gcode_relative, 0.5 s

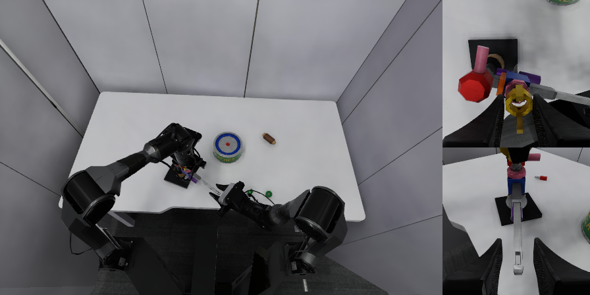R 205 -15 98, 52 74 -42, 82 -57 0, 29. L 277 90 159, 9 1 -100, -33 -94 -4, 27. Camera -89 -22 936, 50 -1 -87, 2 -100 2

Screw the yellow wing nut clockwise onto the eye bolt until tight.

T1 G91 G1 X5.3 Y7.0 Z-4.0 A-0.1 B-0.1 C-0.3 S30.8
T2 G91 G1 X0.0 Y0.0 Z0.0 A0.0 B0.0 C0.0 S0.0
